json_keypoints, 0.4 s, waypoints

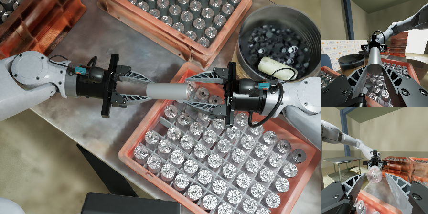R 327 -66 285, 0 100 -2, 100 0 1, 48. L 327 20 258, 0 -100 -5, -100 0 0, 32. Camera 69 -32 999, 29 3 -96, 11 -99 0
{"right": {"points": [326.9, -185.5, 287.7, 293.4, -65.4, 285.2, 361.5, -65.7, 285.5]}, "left": {"points": [326.5, 139.5, 265.0, 300.5, 19.7, 258.4, 352.7, 19.7, 258.5]}}

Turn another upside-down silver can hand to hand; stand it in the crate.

{"right": {"points": [325.6, -184.6, 285.1, 293.4, -64.5, 284.2, 358.7, -64.7, 284.9]}, "left": {"points": [326.7, 139.6, 264.1, 306.8, 19.8, 257.5, 346.4, 19.8, 257.7]}}
